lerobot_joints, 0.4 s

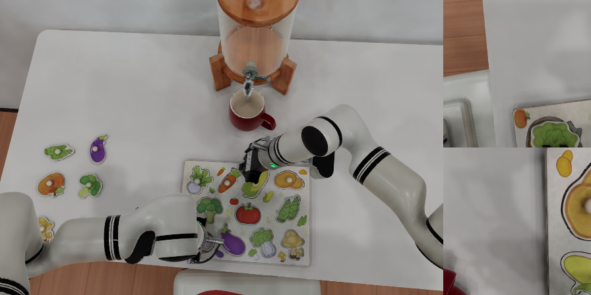R joints 51 117 -121 -49 61 58 131, 348 9 16, 5 39 -92, -99 13 0, 0. L joints -42 -106 153 99 -42 -82 -166, 182 110 19, 0 1 -100, 99 -17 0, 13. Camera 156 18 836, 28 5 -96, 0 -100 -5
{"right_j1.pos": 51.2, "right_j2.pos": 116.9, "right_j3.pos": -120.5, "right_j4.pos": -49.0, "right_j5.pos": 61.1, "right_j6.pos": 58.2, "right_j7.pos": 131.0, "right_grip.pos": 0, "left_j1.pos": -41.7, "left_j2.pos": -106.1, "left_j3.pos": 152.7, "left_j4.pos": 98.9, "left_j5.pos": -42.2, "left_j6.pos": -82.0, "left_j7.pos": -165.6, "left_grip.pos": 21}

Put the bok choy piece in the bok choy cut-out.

{"right_j1.pos": 51.3, "right_j2.pos": 116.9, "right_j3.pos": -120.8, "right_j4.pos": -48.7, "right_j5.pos": 60.9, "right_j6.pos": 58.2, "right_j7.pos": 131.2, "right_grip.pos": 0, "left_j1.pos": -42.5, "left_j2.pos": -105.2, "left_j3.pos": 151.4, "left_j4.pos": 102.0, "left_j5.pos": -43.6, "left_j6.pos": -83.9, "left_j7.pos": -166.5, "left_grip.pos": 0}
